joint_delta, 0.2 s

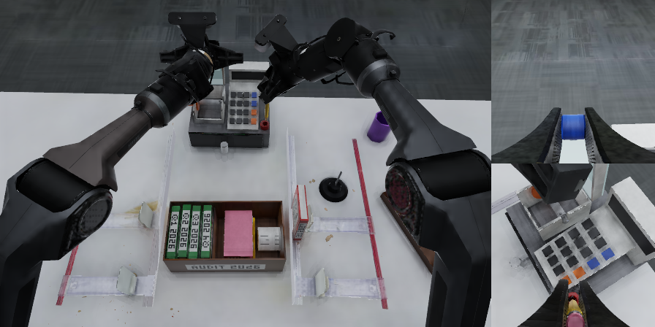R joints 12 128 -115 34 57 -58, 522 -82 190, 32 49 -81, 84 -54 0, 7. L joints -29 134 -120 53 29 -68, 615 43 208, 90 -3 -44, -3 -100 0, 16. Camera 13 -38 692, 54 0 -84, 0 -100 0

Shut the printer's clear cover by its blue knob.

R500500500500500500493 L492453573509498477496
